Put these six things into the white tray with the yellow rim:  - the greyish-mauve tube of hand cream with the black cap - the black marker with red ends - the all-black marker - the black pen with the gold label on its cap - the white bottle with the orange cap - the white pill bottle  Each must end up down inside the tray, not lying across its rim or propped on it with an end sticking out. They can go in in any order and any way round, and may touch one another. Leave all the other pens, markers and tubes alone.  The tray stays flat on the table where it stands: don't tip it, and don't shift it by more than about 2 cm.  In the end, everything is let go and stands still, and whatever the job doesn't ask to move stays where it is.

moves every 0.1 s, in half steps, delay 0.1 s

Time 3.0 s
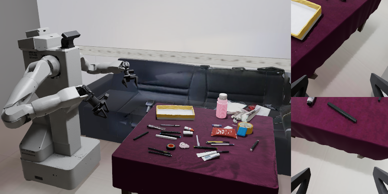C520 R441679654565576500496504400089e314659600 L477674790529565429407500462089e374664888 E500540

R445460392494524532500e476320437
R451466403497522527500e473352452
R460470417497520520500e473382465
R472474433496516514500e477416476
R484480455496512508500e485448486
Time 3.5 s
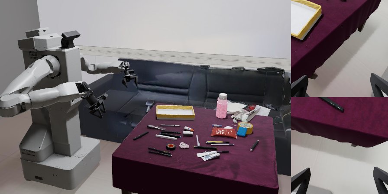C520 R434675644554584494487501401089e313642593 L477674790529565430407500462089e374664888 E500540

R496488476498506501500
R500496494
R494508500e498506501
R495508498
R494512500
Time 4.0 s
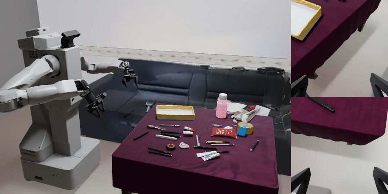C520 R435672640555583492484501401089e312636591 L477673790529565429407500463089e373663888 E500540

R492514503
R495506498
R497506497
R497506497
R495506498
R495506498
R497506497
R497506497
R495504498 B504502500
R495506498 B509504500
R495506498 B513506500
R497506497 B517508500
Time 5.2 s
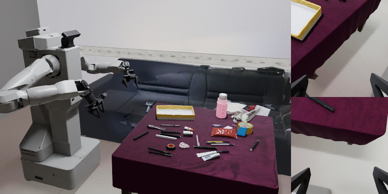C520 R435673641554584492484501401089e313637592 L478674790529565429407500463089e375663888 E500540

R497506497 B518508500
R495506498 B519509500
R495506498 B519509500
R495506498 B519509500
R497506497 B519509500
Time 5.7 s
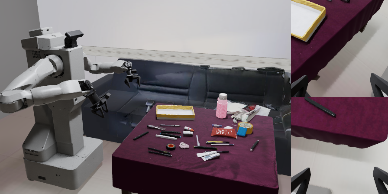C520 R442673641554584492484501401089e319637592 L484674791529565429407500463089e380663888 E500540

R497506497 B519509500
R497504497 B518509500
R497502497 B518509500
R497504497 B518509500
R497504499 B519509500
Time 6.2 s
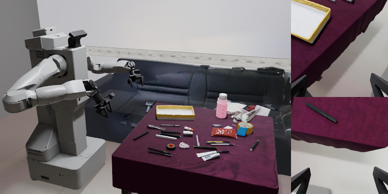C520 R448673642554584492484501401089e325637592 L490674791529565429407500463089e387663888 E500540

R497504499 B519509500
R497504499 B519509500
R497502497 B519509500
R497502497 B519509500
R497502497 B519509500
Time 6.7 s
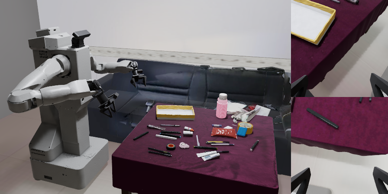C520 R454673642554584492484501401089e331637593 L497674792529565429407500463089e393663889 E500540

B519509500
B519509500
B518509500
B518509500
B518509500
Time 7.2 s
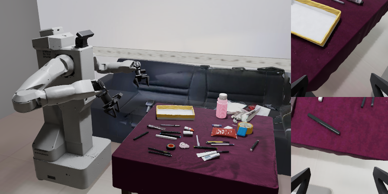C520 R460673643554584492484501401089e338637593 L503674792529565429407500463089e400663889 E500540

B519509500
B519509500
B519509500
B519509500
B519509500
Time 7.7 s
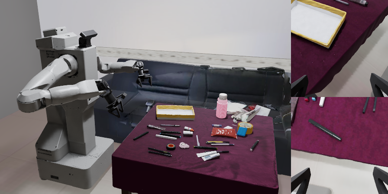C520 R467673643554584492484501401089e344637594 L509674792529565429407500463089e406663890 E500540

B519509500
B519509500
B519509500
B518509500
B518509500
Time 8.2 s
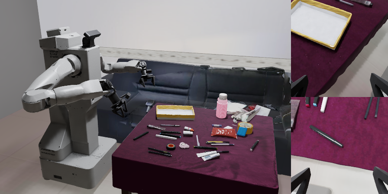C520 R473673644554584492484501401089e350637594 L516674793529565429407500463089e412663890 E500540

B518509500
B519509500
B519509500
B519509500
B519509500
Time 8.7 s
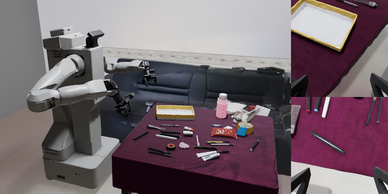C520 R479673644554584492484501401089e357637595 L522674793529565429407500463089e418663891 E500540

B519509500
B519509500
B519509500
B519509500
B518509500
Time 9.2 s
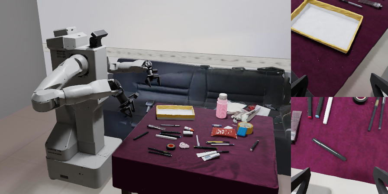C520 R485673644554584492484501401089e363637595 L528674794529565429407500463089e424663891 E500540

B518509500
B518509500
B519508500
B519508500
B519509500
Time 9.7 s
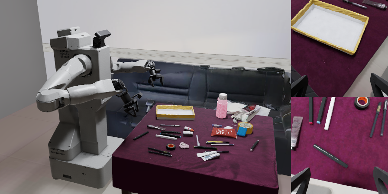C520 R492673645554584492484501401089e369637596 L534674794529565429407500463089e431663892 E500540

B519509500
B519509500
B519509500
B519509500
B518509500
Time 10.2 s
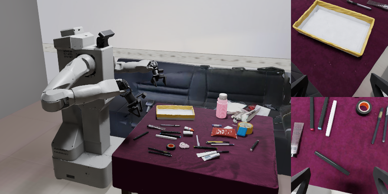C520 R498673645554584492484501401089e376637596 L541674795529565429407500463089e437663892 E500540

B518509500
B518509500
B519509500
B519509500
B519509500
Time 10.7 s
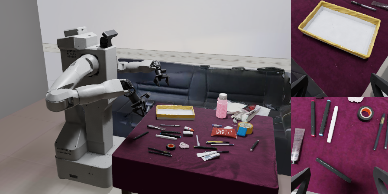C520 R505673646554584492484501401089e382637597 L547674795529565429407500463089e444663892 E500540

B519509500
B519509500
B519509500
B519509500
B519509500
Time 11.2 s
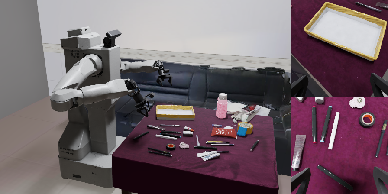C520 R511673646554584492484501401089e388637597 L554674796529565429407500463089e450663893 E500540

B518509500
B518509500
B518509500
B519509500
B519509500
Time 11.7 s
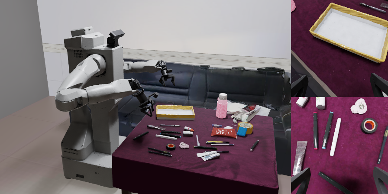C520 R517673647554584492484501401089e394637597 L559674796529565429407500463089e456663893 E500540

B519509500
B519509500
B519509500
B519509500
B519509500
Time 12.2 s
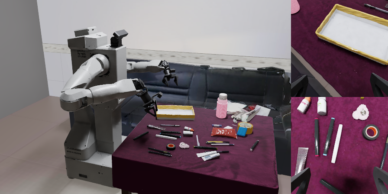C520 R524673647554584492484501401089e401637598 L566674797529565429407500463089e463663894 E500540

B519509500
B514507500
B509505500
B505503500
hold
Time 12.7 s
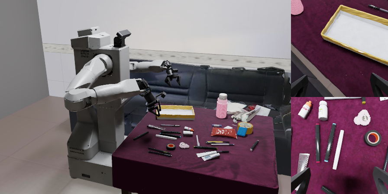C520 R528673648554584492484501401089e406637598 L571674797529565429407500463089e467663894 E500542

hold
hold
E500601
E500601
E500559
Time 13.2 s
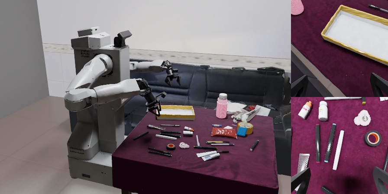C520 R528673648554584492484501401089e406637598 L571674797529565429407500463089e468663894 E500551

E500510
hold
hold
R493512475501504504490
R486528450500510506490
R484526448500512506494
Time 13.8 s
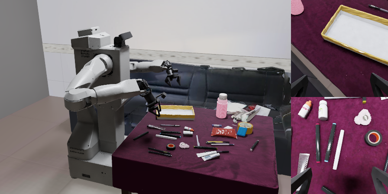C520 R528675646552585493483502401082e405636598 L571674797529565429407500463089e468663894 E500560

R483526447500512506486
R484528442503512508486
R481534435501514508493e478464497
R479536429501516510487e478464497
R484526429503514508487
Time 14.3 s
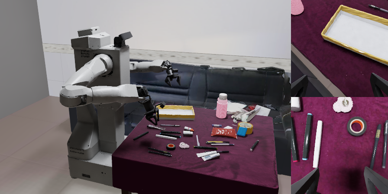C520 R521688631542590489473501404059e399630598 L571674797529565429407500463089e468663894 E500560

R492512424501516502492
R487526428499516504487
R484536438501514508487
R483540445501512510493
R490526465502508506500
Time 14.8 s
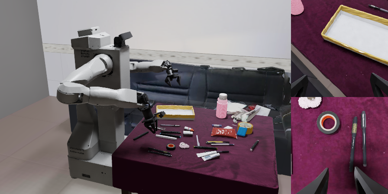C520 R519694614536592484460500408037e396626598 L571674797529565429407500463089e468663894 E500560

R498524477503506503489
R502526482503504501489
R503528484501504504494
R500524487
R504516492501504502500
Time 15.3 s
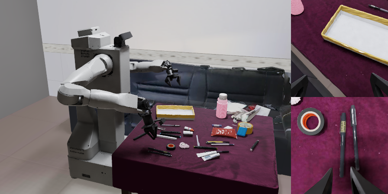C520 R519700609533593484457500410025e396628598 L571674797529565429407500463089e468663894 E500560

R502512493
R501512491
R502512493501502502500
R501512491
R502510495503502501500
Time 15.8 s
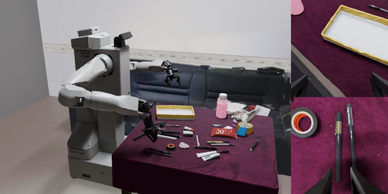C520 R519703606532593483455500411025e397630598 L571674797529565429407500463089e468663894 E500560

R501504497
R500500500
hold
hold
R510522503
R516542503
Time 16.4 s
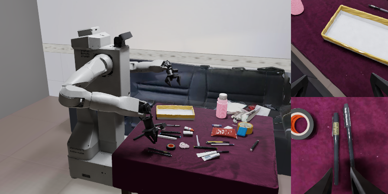C520 R520704606532593484454500411025e398632598 L571674797529565429407500463089e468663894 E500560

R517552505
R512544511
R510524505
R508518499
R509514495
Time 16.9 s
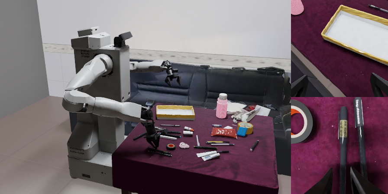C520 R523715608531594485455501411025e402638599 L571674797529565429407500463089e468663894 E500560

R506514494
R505512496
R505514502
R504514501e508494497
R504510499e508492497
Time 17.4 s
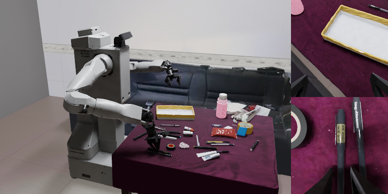C520 R523718606531594485455500411025e403639599 L571674797529565429407500463089e468663894 E500560

R505504496
R505502496499502498474
R503502497499502498474
R498502494497500499487
R498502494498500501491
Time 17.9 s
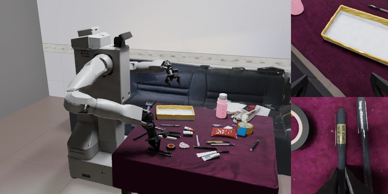C520 R524718607532594485455502411010e403639599 L571674797528565429407500463089e468663894 E500560

R496502495498502501491
R497504497498502501491
R496502495
R497502497
R496502495
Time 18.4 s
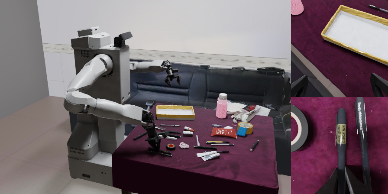C520 R524718606532593485454501411010e403639599 L571674797528565429407500463089e468663894 E500560

R497502497
R497502497
R497504497
R497502497
R497502497
R497502497
R497502497
R497502497
R497502497
R497502497
hold
R497464499
R498428501
R513396525502496499491
R529378541502492495491
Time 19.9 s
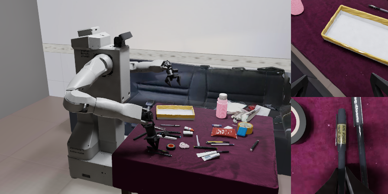C520 R522712607528595484454499411010e404637599 L571674797529565429407500463089e468663894 E500560

R540406560502492493491
R536444572502492495491
R533468582505490496491
R525480563506492498491
R524482555504494499491e535476492
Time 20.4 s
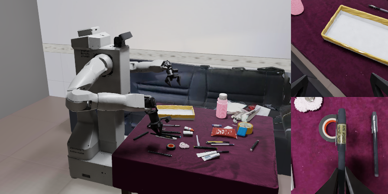C520 R528700622531594487460501408010e408636598 L571674797529565429407500463089e468663894 E500560

R536472559502494495491
R545462573500494494491e565444486
R545462569502494493491e563446486
R548466589502492495491e576442488
R551470609502490495491e594438490
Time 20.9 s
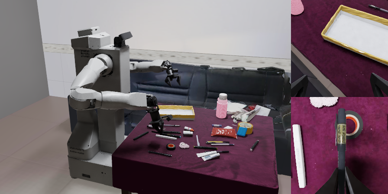C520 R530700628531594488461501408010e414634597 L571674797529565429407500463089e468663894 E500560

R558468624502488495491e609432491
R555468614502490495491e604436493
R558468624502488495491e615432496
R562468633501488496491e627428500
R565468642500486494491e639424504
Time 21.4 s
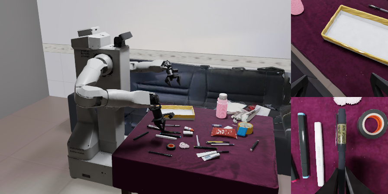C520 R535700639531595491463503407010e423629597 L571674797529565429407500463089e468663894 E500560

R560468627500488494491e625430507
R561468631500486494491e627438510
R560468634501486496491e632434519
R560468634501486496491e628446525
R549468604501488496491e597462521 L499496503
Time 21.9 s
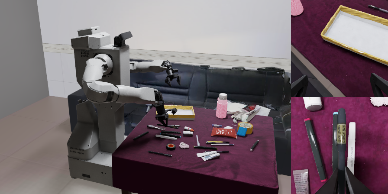C520 R542700659532594493469504405010e440623598 L570674796528565429407500464089e467662894 E500560

R542476589501490497491e585468523 L501496504
R534484577502494499491
R531486576502494499491
R521484559504494499491e545486518 L499490503e497478499
R521486560504494499491 L501490502
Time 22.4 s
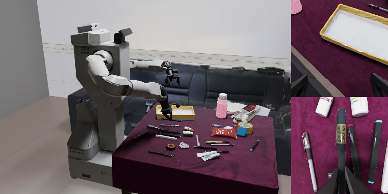C520 R550697677535594495476504403010e459617605 L571674797528565429407500463089e465657894 E500560

R523490566504496501491
R528492575503494501491e566480538 Le492466496
R520490563503494501491
R521482567504494501491 L501490504
R526484567504494499491 L503492503
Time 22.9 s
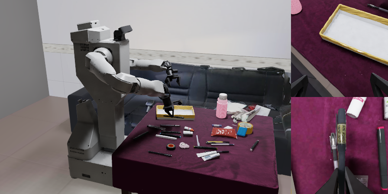C520 R555697691535594498480506402010e471616611 L570674797528565429407500463089e464653893 E500560

R528492575502494499491
R517494562e545492533 Le497482497
R519486567504494501491 L501496502
R526484567504494501491 L501492502
R530490574503496501491 L501496502
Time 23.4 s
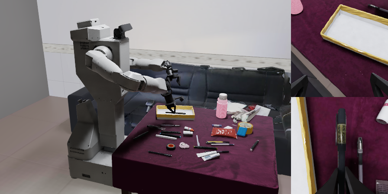C520 R561697704536593501483507402010e481616619 L571674797529564429407501463089e464650893 E500560

R517490562 L501496502
R515486567504494501491 L500496500
R523486571504492501491e538498542 L501494502e499486498
R528492575504494499491e542508547 L500492500e499494498
R521492554
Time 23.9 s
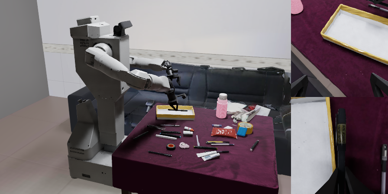C520 R566697718535593502486507401010e491616629 L571674797528565429407500463089e463647893 E500560

R518496564504494501491
R522500569503494501491
R528504575503494501491
R519498561503494501491
R512512559503494501491
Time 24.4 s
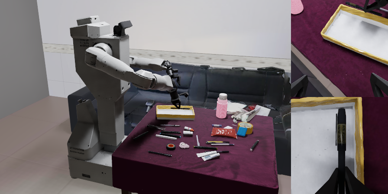C520 R571699732536593505491508401010e498620639 L571674797528565429407500463089e463647893 E500560

R517526560504494501491
R522534558504494501491e508560548
R514522546504494499491e499556534
R499534532
R493540515
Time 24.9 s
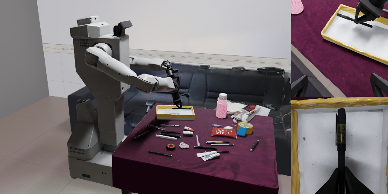C520 R574707743535593508494510401010e500630648 L571674797528565429407500463089e463647893 E500560

R502530506e481548513
R506518504e478552510
R500520506
R492524503
R499514504
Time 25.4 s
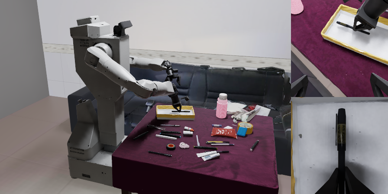C520 R573714743535593507494510401010e497638651 L571674797528565429407500463089e463647893 E500560

R505506507e488524508
R506504506e486528509
R502508506
R495510504
R499500504501498502514
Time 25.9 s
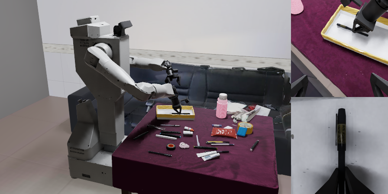C520 R574717742535593507494510401010e496642651 L571674797528565429407500463089e463647893 E500560

R504492505503498501511
R506490504502500499509e496504501
R504490505
R501492504
R501492504
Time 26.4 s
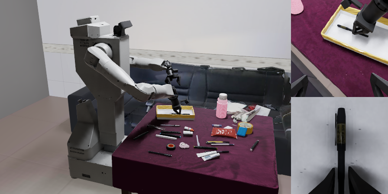C520 R574718742535593507494510401019e496641651 L571674797528565429407500463089e463647893 E500560

R502490506
R502490506
R504490505
R504490505
R504488505
R504488505
R504488505
R503492501
R503494501
R501496502
R501496502
R501496502
R501496502
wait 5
R500462500
R500424500
R510394467
R520380431498502494500e514384436
R518416405496504495509
